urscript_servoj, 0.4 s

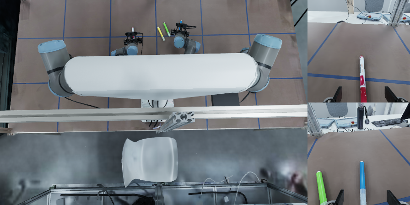R joints 29 -57 80 -65 65 79, 618 -208 50, 69 -15 -71, -20 -98 1, 88. L joints -25 -119 -86 -118 -63 -76, 560 186 51, 70 5 -71, 8 -100 0, 87. Camera -269 26 1637, 18 0 -98, -3 -100 -1
servoj([0.5129, -0.9995, 1.4022, -1.1283, 1.1266, 1.3754]) # right
rq_move(0) # right
servoj([-0.4310, -2.0841, -1.5086, -2.0595, -1.0978, -1.3224]) # left
rq_move(2) # left

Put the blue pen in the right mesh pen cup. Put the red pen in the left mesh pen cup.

servoj([0.5258, -0.9682, 1.2971, -1.0364, 1.1427, 1.3595]) # right
rq_move(142) # right
servoj([-0.4403, -2.1189, -1.4143, -2.1209, -1.1053, -1.3162]) # left
rq_move(144) # left
